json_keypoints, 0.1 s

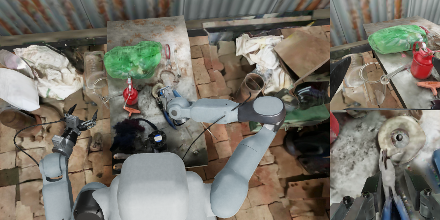R 505 -31 64, 48 21 -85, 43 -90 1, 32. L 417 319 229, 92 -28 -27, -30 -95 -2, 101. Camera 8 -21 1276, 34 -2 -94, -3 -100 0
{"right": {"points": [447.7, -56.8, 166.4, 494.0, -8.1, 63.7, 516.0, -54.7, 64.4]}, "left": {"points": [306.3, 352.6, 261.4, 398.7, 261.0, 227.5, 434.8, 376.8, 230.0]}}

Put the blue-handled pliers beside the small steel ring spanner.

{"right": {"points": [434.3, -60.2, 160.7, 479.0, -8.8, 58.4, 502.8, -56.0, 58.8]}}
